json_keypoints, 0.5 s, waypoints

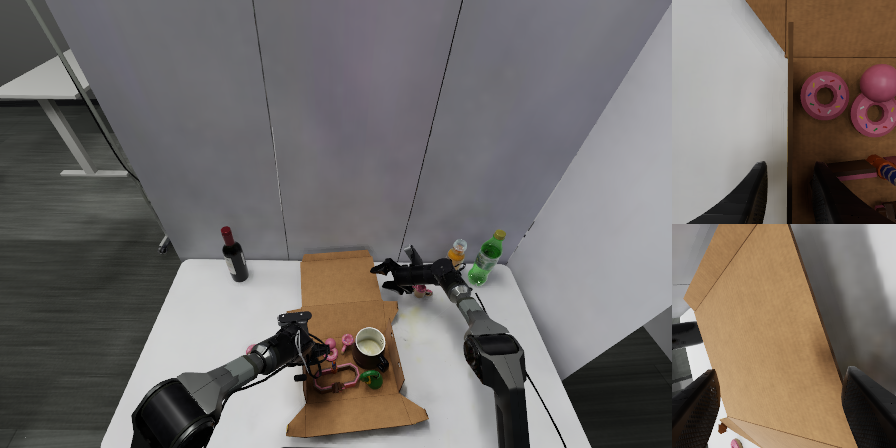R 562 -97 102, 35 72 -60, -20 -56 -80, 66. L 305 125 97, 26 2 -96, 14 -99 2, 25. Camera -46 32 945, 71 2 -71, 3 -100 1
{"right": {"points": [520.7, -183.6, 173.9, 570.8, -72.4, 136.8, 553.7, -121.0, 67.8]}, "left": {"points": [273.9, 123.3, 212.9, 308.6, 102.9, 97.7, 302.3, 147.5, 96.7]}}

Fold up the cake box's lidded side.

{"right": {"points": [530.1, -185.8, 157.7, 582.7, -74.7, 123.9, 564.3, -120.9, 53.4]}, "left": {"points": [273.5, 122.1, 206.6, 307.5, 102.7, 90.8, 301.4, 148.3, 90.5]}}
